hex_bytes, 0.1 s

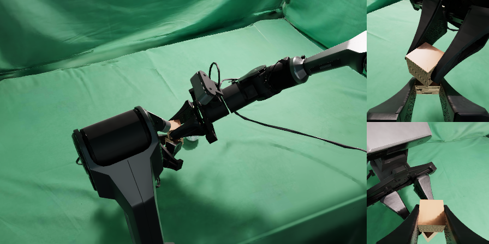R -19 664 640, -87 45 -21, -24 0 97, 29. L -28 698 628, 53 45 72, 81 -1 -59, 30. Camera 784, 0 71 71, 100 0 0

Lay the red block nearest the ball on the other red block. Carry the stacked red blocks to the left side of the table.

800800800800800800FFF800800800800800800FFF
